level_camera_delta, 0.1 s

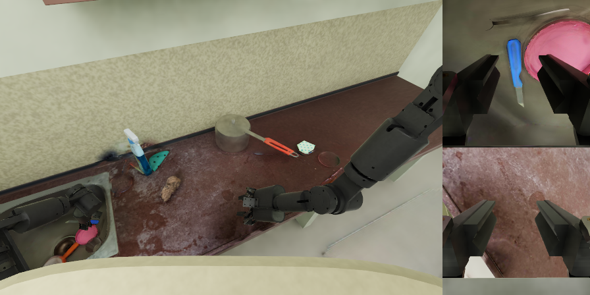R 73 681 341, -40 83 37, 14 -35 93, 40. L -600 948 408, -32 94 12, -12 8 -99, 38. Base. Camera 843, 0 74 67, 100 0 0

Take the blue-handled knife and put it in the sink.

R500500500500500500501 L502455495500500501502 B500500500
